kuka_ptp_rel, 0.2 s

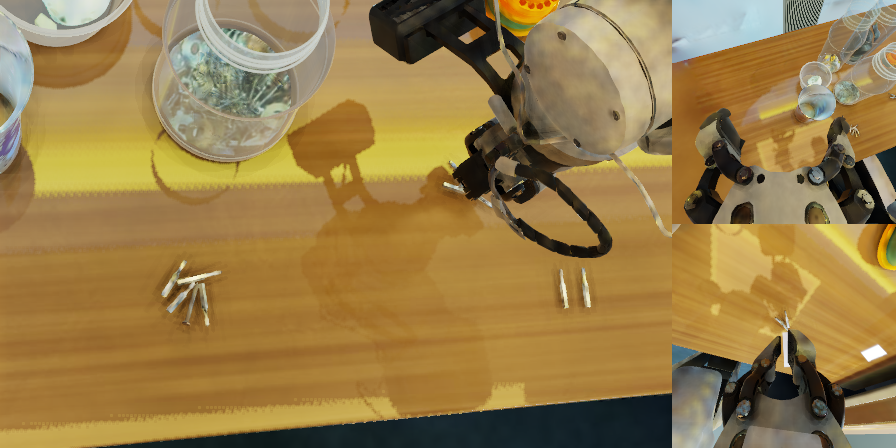R joints -154 86 116 -96 57 18 26, 352 -108 45, 0 0 -100, 53 -85 0, 8. L joints 109 -80 -121 -134 51 -29 -61, 358 335 218, 79 -24 -57, -27 -96 2, 120. Camera 138 193 847, 21 -23 -95, -5 -97 22

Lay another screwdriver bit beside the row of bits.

R: PTP_REL {A1 -0.78, A2 0.43, A3 -0.10, A4 1.20, A5 -0.03, A6 -0.22, A7 0.15}
R: GRIP(8.8)
